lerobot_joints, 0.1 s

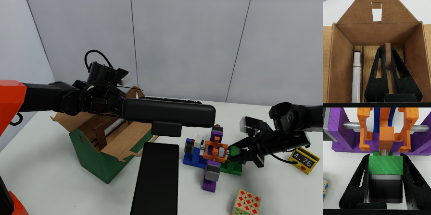R joints 3 103 -62 37 50 -78, 287 -198 79, 10 77 -63, 99 -11 2, 36. L joints -29 94 -66 6 1 0, 372 139 157, 70 -35 -62, -45 -89 0, 5. Camera -154 -37 593, 77 10 -63, 13 -99 0
{"right_j1.pos": 2.6, "right_j2.pos": 102.9, "right_j3.pos": -62.2, "right_j4.pos": 36.7, "right_j5.pos": 50.3, "right_j6.pos": -77.9, "right_grip.pos": 38, "left_j1.pos": -28.6, "left_j2.pos": 93.8, "left_j3.pos": -66.5, "left_j4.pos": 6.4, "left_j5.pos": 1.3, "left_j6.pos": 0.1, "left_grip.pos": 6}

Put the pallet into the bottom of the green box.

{"right_j1.pos": 3.0, "right_j2.pos": 103.3, "right_j3.pos": -62.0, "right_j4.pos": 37.1, "right_j5.pos": 49.8, "right_j6.pos": -77.7, "right_grip.pos": 0, "left_j1.pos": -28.5, "left_j2.pos": 94.3, "left_j3.pos": -62.5, "left_j4.pos": 2.1, "left_j5.pos": 1.3, "left_j6.pos": 0.5, "left_grip.pos": 0}
